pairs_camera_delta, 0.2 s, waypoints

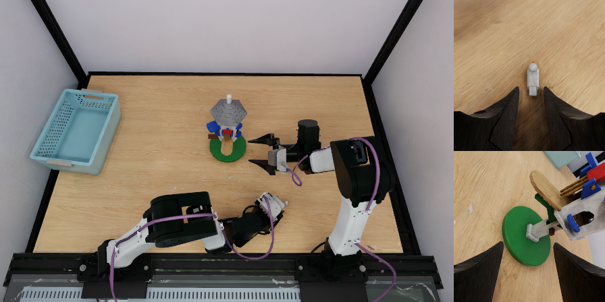R 81 3 1013, -99 3 13, -6 -97 -23, 60. L 163 181 988, 76 -44 48, 63 68 -38, 29. Camera 963, 1 -50 -87

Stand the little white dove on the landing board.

R: position x=+0 y=+0 z=+0 grip=+1 | L: position x=+0 y=+0 z=+0 grip=-2
